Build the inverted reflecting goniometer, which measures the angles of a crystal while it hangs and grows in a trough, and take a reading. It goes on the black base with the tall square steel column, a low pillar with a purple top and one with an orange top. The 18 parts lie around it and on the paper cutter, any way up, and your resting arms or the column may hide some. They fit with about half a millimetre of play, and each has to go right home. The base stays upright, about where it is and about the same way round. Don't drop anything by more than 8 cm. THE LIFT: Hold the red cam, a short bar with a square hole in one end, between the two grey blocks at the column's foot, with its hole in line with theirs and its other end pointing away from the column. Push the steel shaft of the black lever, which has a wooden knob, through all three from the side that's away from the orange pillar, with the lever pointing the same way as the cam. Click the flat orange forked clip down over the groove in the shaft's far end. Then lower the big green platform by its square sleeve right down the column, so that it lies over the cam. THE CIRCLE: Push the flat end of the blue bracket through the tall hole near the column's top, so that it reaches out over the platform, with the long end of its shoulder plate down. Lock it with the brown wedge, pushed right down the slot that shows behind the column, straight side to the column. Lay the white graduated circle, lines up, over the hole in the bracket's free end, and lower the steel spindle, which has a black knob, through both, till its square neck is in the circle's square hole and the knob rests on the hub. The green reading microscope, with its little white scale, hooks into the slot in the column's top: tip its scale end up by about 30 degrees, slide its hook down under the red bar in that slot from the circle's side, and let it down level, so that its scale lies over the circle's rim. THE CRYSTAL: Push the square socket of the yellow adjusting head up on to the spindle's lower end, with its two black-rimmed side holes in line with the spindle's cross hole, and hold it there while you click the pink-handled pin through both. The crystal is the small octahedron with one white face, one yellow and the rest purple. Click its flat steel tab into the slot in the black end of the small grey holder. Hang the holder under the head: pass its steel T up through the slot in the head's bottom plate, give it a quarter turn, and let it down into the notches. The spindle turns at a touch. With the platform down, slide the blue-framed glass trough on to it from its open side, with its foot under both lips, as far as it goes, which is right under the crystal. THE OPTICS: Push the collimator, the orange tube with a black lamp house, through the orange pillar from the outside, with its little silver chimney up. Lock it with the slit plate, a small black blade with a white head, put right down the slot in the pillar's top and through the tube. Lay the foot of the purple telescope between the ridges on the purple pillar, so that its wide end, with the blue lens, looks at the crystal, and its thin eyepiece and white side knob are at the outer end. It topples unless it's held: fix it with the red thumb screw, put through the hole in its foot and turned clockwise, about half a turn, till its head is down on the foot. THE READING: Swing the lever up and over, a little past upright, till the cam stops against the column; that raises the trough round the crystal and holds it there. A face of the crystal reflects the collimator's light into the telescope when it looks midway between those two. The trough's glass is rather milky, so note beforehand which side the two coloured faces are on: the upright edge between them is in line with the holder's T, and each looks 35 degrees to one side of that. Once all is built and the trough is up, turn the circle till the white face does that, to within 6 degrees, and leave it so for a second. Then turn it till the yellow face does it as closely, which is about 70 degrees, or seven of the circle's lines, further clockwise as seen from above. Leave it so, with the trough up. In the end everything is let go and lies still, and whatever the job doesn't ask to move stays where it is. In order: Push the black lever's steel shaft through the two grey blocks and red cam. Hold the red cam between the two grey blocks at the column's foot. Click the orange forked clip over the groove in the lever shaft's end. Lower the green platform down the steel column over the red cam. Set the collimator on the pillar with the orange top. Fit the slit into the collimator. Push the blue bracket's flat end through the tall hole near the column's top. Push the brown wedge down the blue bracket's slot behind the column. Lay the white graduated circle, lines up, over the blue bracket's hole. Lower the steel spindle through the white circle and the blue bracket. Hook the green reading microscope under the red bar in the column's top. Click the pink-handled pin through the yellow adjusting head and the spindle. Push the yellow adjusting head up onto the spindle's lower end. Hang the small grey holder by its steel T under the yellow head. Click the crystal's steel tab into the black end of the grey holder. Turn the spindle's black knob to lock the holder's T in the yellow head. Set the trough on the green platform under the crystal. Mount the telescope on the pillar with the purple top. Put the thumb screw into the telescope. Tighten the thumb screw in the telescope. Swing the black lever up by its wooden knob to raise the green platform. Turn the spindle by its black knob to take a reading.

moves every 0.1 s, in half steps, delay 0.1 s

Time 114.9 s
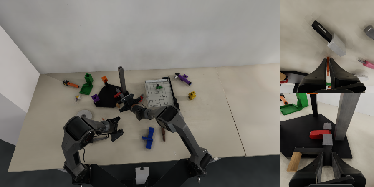C559 R479757390452552570583501556017 L449758346467585540421498438004

L499500502500500500521
L500498500500500500515
hold
hold
L501498503
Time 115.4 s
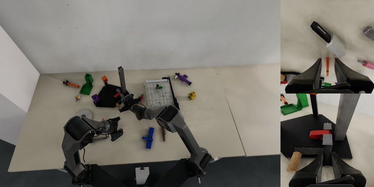C559 R479757390452552570583501556017 L449758346466586539421497438025

L501498503
L508480495
L514464485
L517448480
L523442477
L518458485
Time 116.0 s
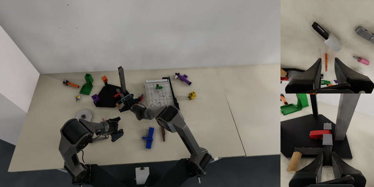C559 R479757390452552570583501556017 L450754344465586538422496438025

L511476493
L505488499
L505490503
L507490504
L507490504
L505490503
L505490503
L505490503
L505490503
L505492503
L505492503
L505492503
L501504510
L497514517
L495522520
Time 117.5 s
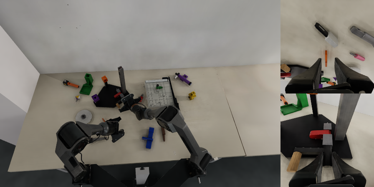C559 R479757390452552570583501556017 L451751343465585539422496438025

L498520515
L498520511
L498518511
L497520510
L495520509
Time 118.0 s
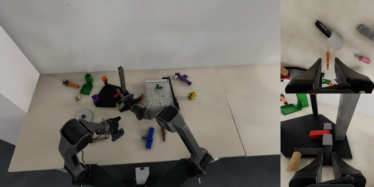C559 R479757390452552570583501556017 L450754345465585539422497438025

L495518509
L496518507
L497516505
L499512502
L500508500
